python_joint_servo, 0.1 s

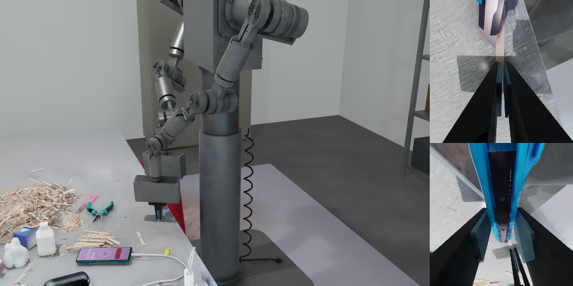R joints 121 -109 -18 40 46 -54 39, 212 -42 49, -3 6 -100, -69 72 6, 28. L joints -105 -116 166 -18 -24 40 58, 273 63 16, -8 -16 -98, -88 47 -1, 2. Torso joints 217. Base. Camera 714 1633 874, -36 -87 -34, -92 38 0
right.servo_j([2.106, -1.908, -0.321, 0.706, 0.795, -0.937, 0.676])
right.gripper.move(0.028)
left.servo_j([-1.837, -2.018, 2.891, -0.309, -0.413, 0.704, 1.013])
left.gripper.move(0.002)
torso.move(0.217)
base.move(0.000, 0.000, 0.000)

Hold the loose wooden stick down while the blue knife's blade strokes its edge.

right.servo_j([2.107, -1.898, -0.317, 0.722, 0.796, -0.950, 0.678])
right.gripper.move(0.000)
left.gripper.move(0.000)
